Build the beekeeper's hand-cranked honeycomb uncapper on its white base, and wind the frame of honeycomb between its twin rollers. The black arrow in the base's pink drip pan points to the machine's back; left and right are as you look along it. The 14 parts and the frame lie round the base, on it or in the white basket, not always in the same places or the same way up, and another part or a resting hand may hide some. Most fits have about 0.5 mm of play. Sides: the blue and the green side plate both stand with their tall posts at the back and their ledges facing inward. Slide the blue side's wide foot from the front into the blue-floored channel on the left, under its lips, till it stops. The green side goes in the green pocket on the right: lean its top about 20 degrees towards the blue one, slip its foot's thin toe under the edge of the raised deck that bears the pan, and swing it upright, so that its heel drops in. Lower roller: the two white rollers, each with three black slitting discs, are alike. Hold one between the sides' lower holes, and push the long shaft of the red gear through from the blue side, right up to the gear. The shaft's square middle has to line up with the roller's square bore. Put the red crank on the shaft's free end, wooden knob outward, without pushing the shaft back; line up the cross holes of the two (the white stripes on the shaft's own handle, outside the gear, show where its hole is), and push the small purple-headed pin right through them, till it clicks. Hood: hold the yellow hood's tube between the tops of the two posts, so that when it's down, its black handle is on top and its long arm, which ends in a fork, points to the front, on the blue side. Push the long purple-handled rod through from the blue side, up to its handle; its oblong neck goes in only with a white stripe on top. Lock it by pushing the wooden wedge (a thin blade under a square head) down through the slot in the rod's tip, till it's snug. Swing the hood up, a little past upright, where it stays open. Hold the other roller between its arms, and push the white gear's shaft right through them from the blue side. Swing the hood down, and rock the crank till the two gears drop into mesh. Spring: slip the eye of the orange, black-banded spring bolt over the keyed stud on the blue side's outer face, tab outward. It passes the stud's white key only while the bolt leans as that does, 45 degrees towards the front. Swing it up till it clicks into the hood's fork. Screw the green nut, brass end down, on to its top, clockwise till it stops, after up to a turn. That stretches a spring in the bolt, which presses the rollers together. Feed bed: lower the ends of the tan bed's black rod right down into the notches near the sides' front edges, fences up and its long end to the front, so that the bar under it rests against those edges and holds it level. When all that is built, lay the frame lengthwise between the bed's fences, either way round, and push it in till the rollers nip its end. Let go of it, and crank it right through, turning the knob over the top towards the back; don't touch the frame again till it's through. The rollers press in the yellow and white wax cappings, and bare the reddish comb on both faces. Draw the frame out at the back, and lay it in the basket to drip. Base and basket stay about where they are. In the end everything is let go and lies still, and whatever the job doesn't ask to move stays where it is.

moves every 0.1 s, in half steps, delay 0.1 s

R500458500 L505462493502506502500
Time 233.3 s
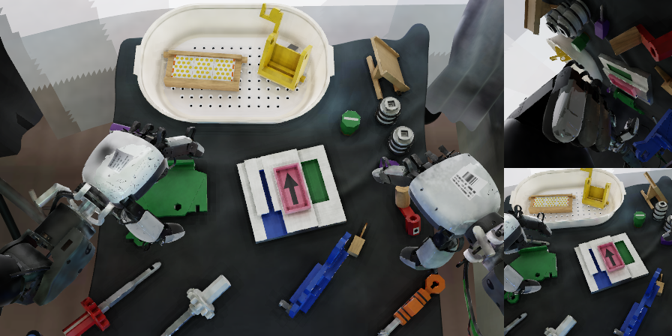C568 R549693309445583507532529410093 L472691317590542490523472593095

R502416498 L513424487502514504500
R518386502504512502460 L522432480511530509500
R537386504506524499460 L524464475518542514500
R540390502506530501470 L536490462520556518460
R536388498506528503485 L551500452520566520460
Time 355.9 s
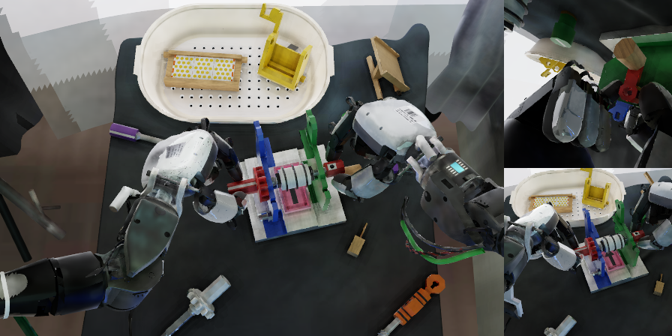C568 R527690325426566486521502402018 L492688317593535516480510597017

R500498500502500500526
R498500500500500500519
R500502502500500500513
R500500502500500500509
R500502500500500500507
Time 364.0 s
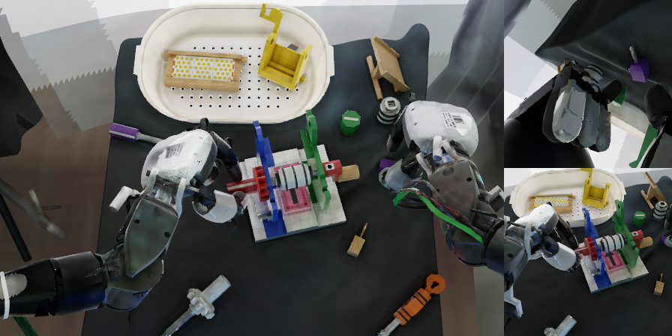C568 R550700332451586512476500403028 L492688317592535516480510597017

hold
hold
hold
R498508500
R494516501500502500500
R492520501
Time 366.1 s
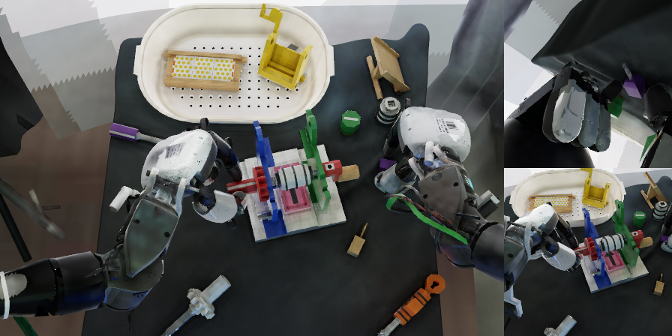C568 R549706333452587513475500403028 L492688317592535516480510597017

R500514500
R500500500
R500500500500500500500
hold
hold
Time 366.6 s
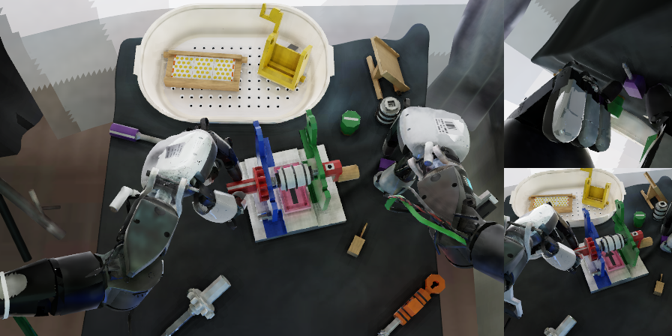C568 R549706333451586513475501403029 L492688317592535516480510597017

hold
hold
R500502498500500500469
R500502500500500500469
R500500500500500500482
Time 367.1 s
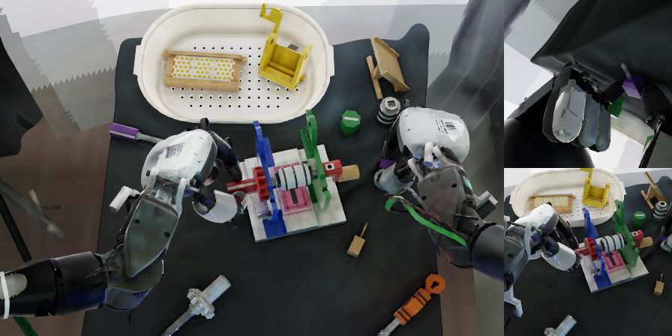C568 R549706333451586513475500403015 L492688317592535516480510597017

R500498500500500500489
R500498500500500500489
R500498502500500500489
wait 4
R500482498
R500464498
R500450500
R500448502
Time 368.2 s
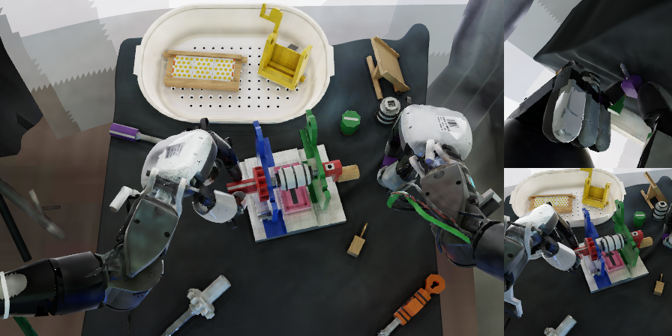C568 R549701333452587513475501403015 L492688317592535516480510597017

R500468500
R498486500
R498496498
R498498496
R498500498
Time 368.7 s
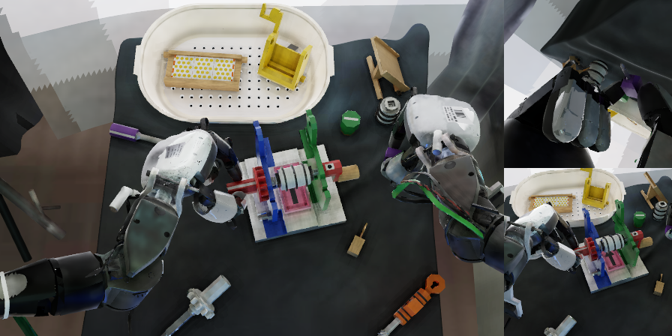C568 R549697333452586514474501403015 L492688317592535516480510597017

hold
hold
R501500494500484500490
R507500489500468500490
R515502486498462498490
R523502488498462496490
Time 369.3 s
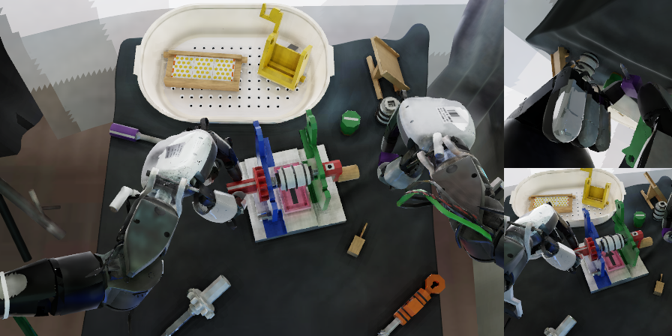C568 R547697331448585504492500400015 L492688317592535516480510597017

R521502490500462496490
R521504488499460492490
R519508486499458490490
R517508486501456490490
R517508486501452492490
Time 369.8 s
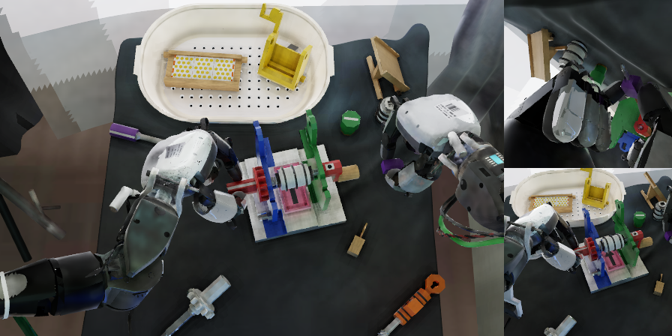C568 R548696328447584489521500402015 L492688317592535516480510597017

R516508484501446492490
R516508480501440492490
R513510474499434492490
R515512468497430490490
R517516466497430488490
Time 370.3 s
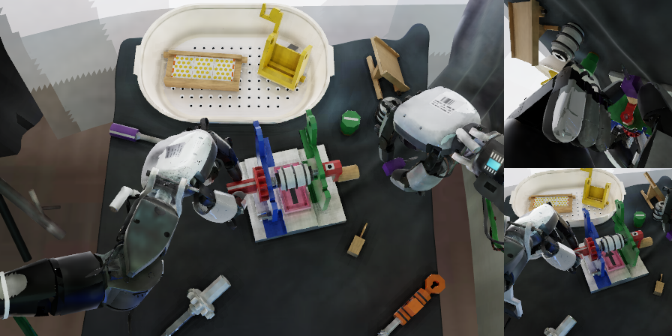C568 R548695327451584478545503411015 L492688317592535516480510597017

R517514470497436490490
R512510483499446494490
R501502490500456500490
R497500490500458502490
R497500488498458500490
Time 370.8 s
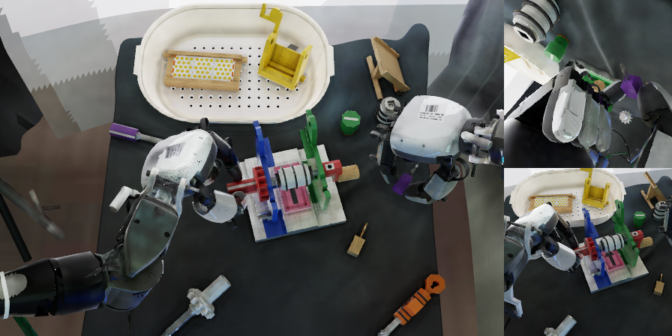C568 R551697321471586457582498443015 L492688317592535516480510597017

R497500488498458500490
R493510493500470502490
R494520497500482502490
R496524496500490500490
R498522496498492500490
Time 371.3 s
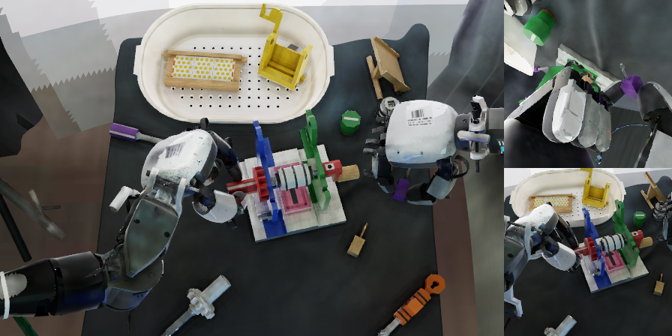C568 R551699319481586452593499462015 L492688317592535516480510597017

R498518496498492500490
R498518496500492500490
R498518496500492500490
R498514496
R498508498
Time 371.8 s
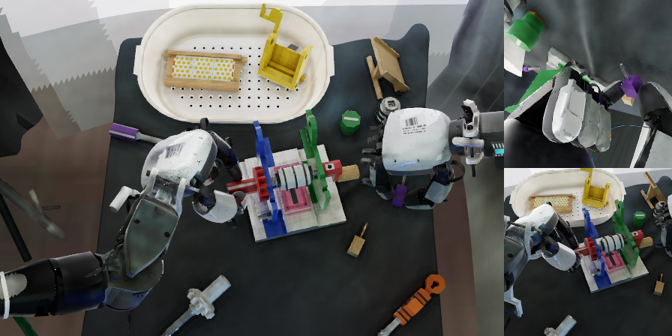C568 R551703318484585451594499467015 L492688317592535516480510597017

hold
hold
hold
R498506498
R496512498
R494516497502500498490
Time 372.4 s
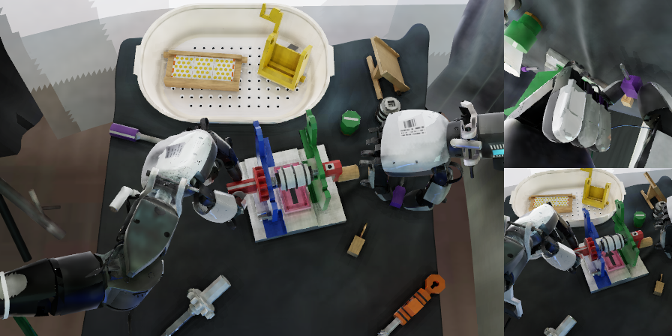C568 R551704318484585450595499468015 L492688317592535516480510597017

R494514497
R496508496
hold
hold
hold
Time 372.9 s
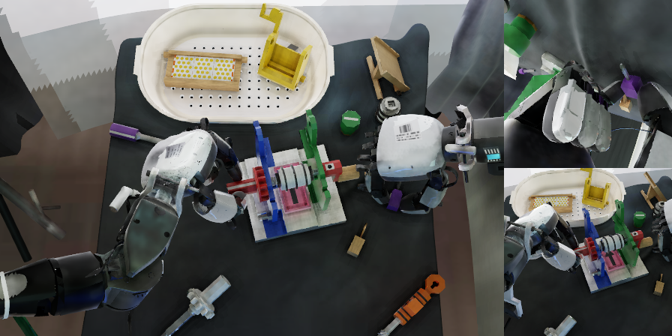C568 R550706318485586451595498468015 L492688317592535516480510597017

R504502504
R511502505502502498490
R511504505
R504506502
R500508498
R498506498
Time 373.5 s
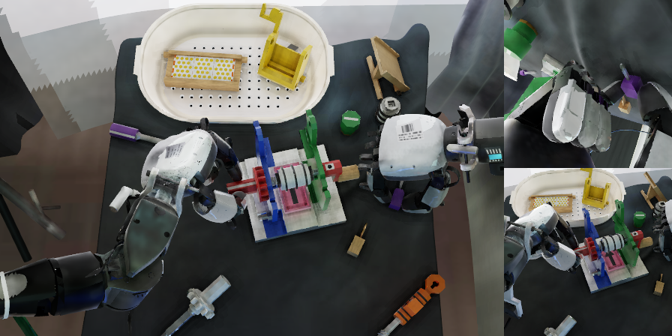C568 R551706318484586452594499467015 L492688317592535516480510597017

R500506498
R500504500
R500504500
R500504500
R502506500
R502504498
R500504500
R500500500
hold
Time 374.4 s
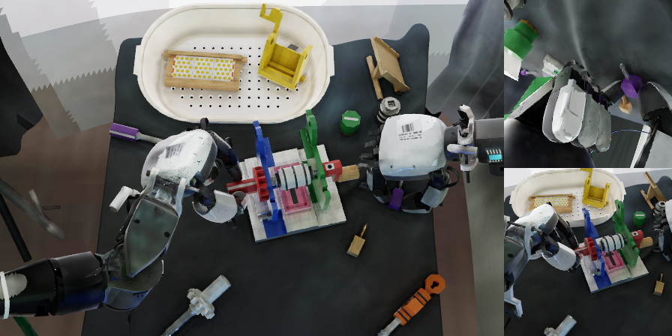C568 R551706318484586452594499466015 L492688317592535516480510597017

hold
hold
hold
R500500500500500500525
R500500500500500502525
R500500500500500502518
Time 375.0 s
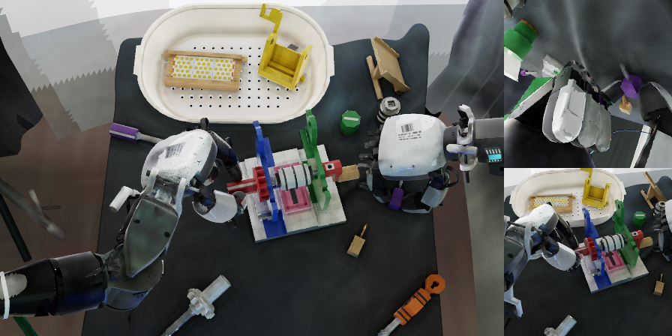C568 R550706319484587453594499466022 L492688317592535516480510597017

R504502496498500500512
R503502494498498498509
R506502495498498498507
R506502497500500498506
R504502498500500498505
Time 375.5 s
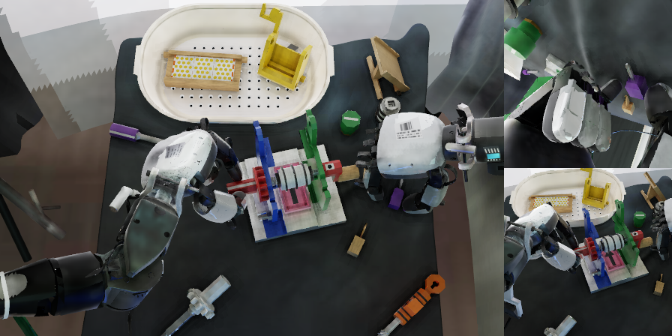C568 R550706319484586453594499466029 L492688317592535516480510597017

R504502498500500500505
R504502498500500500505
R502502498500500500505
R502502500500500498505
R502502500500500498505
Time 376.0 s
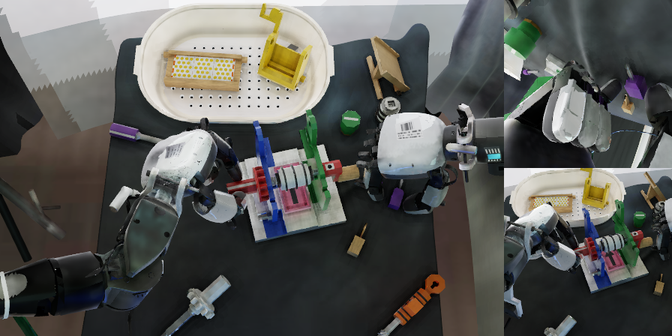C568 R550706319483586453594500466029 L492688317592535516480510597017

R502502498500500500505
R505470506508500497505
R509438511515500492505
R503438514529502493500
R492450517542504498500
R486466503540504498500
R487472495536504496500
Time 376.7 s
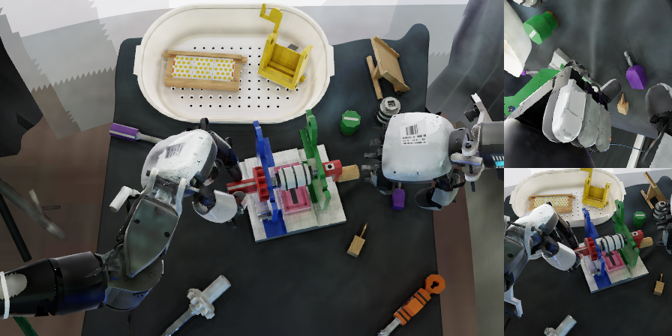C568 R553701319495596471595495468030 L492688317592535516480510597017

R487474493536506496500
R489474495536506494500
R489474493536506494500
R487476493536506496500
R489478491534506496500
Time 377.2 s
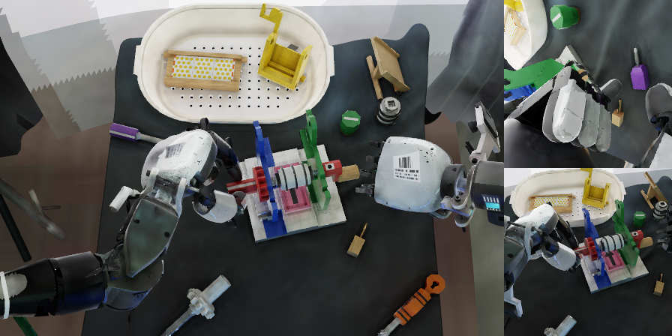C568 R552698318506599509595497468030 L492688317592535516480510597017

R491480491532508495500
R489492493520508500500
R489502493508506503500
R490508499506506503500
R488508503509506505500
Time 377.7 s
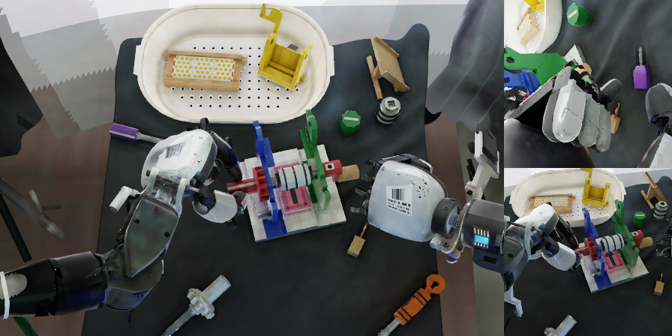C568 R553698317513595529594497467030 L492688317592535516480510597017

R484510502507504505500
R484508502505504506500
R486498503501504506500
R488494503499504508500
R491490507501504508500
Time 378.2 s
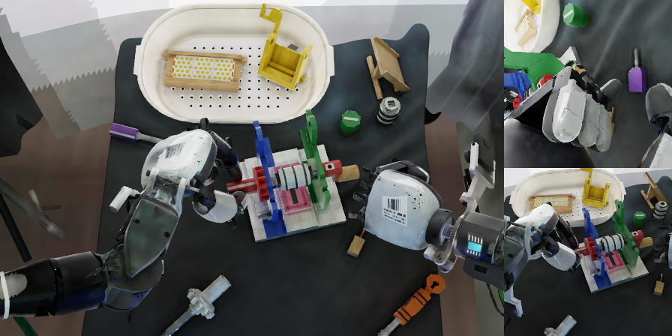C568 R552701316514593532594497467030 L492688317592535516480510597017

R491490509501504506500
R491490509501506506500
R493492507500504504500
R496496502
R498498502
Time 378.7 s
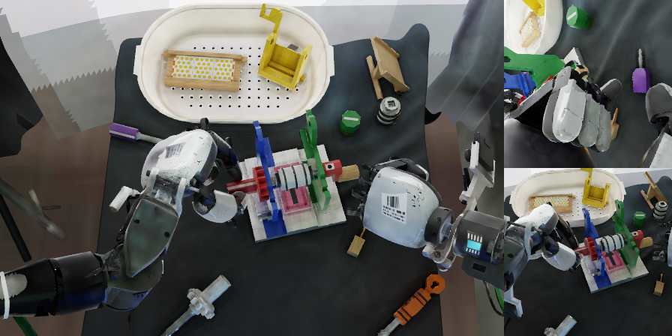C568 R551700317513594532594499465030 L492688317592535516480510597017

hold
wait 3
R502508502500486500500
R504514504500476500500
R509516507504474500500
R511518507502484498500
